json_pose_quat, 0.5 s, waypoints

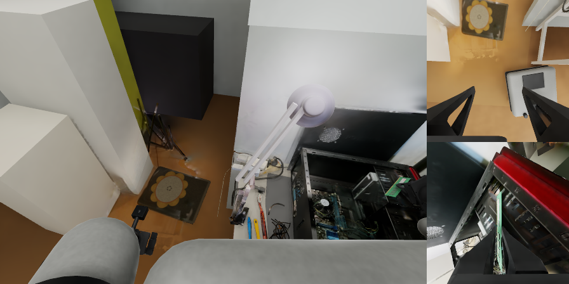R 432 -616 188, 71 -5 -70, -64 -46 -61, 11. L 297 317 37, 33 -6 -94, -17 -99 1, 89. Base. Camera 65 62 790, 70 0 -72, 0 -100 1
{"right": {"position": [0.432, -0.616, 0.188], "rotation": [0.178, -0.783, 0.488, -0.343], "gripper": 0.011}, "left": {"position": [0.297, 0.317, 0.037], "rotation": [0.018, 0.982, -0.083, 0.171], "gripper": 0.089}, "base": [0.000, 0.000, 0.000]}

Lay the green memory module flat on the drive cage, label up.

{"right": {"position": [0.431, -0.622, 0.193], "rotation": [0.177, -0.782, 0.486, -0.347], "gripper": 0.009}}
